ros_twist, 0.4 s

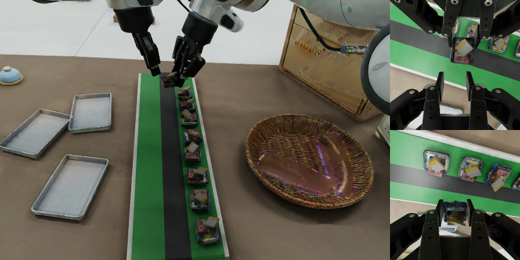R 671 11 110, -15 38 -91, -94 -34 1, 36. L 660 69 147, 12 -21 -97, -92 -40 -2, 34. Camera 6 -17 516, 75 -3 -66, -1 -100 3

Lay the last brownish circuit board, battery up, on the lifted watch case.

right_twist: {linear: {x: 0.080, y: -0.029, z: -0.002}, angular: {x: 0.01, y: 0.01, z: -0.41}}
right_gripper: {position: 0.000}
left_twist: {linear: {x: -0.053, y: 0.111, z: 0.034}, angular: {x: -0.01, y: -0.01, z: 0.00}}
left_gripper: {position: 0.087}
